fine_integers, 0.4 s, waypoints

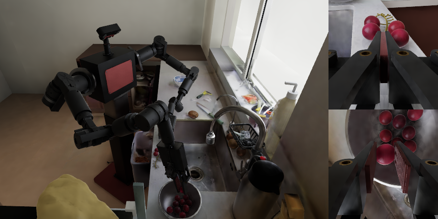R 722 -396 117, 30 -1 -96, -95 -4 -29, 21. L 467 -173 19, 36 -89 -28, -93 -37 0, 0. Camera 929 -826 824, -46 68 -57, 83 56 0
72204,-39641,11687,-21078,20264,-3295,2115,46693,-17342,1889,17262,-11631,13004,0

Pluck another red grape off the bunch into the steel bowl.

72369,-40029,11835,-21019,20279,-3301,2018,46832,-17262,1652,17276,-11633,13005,0
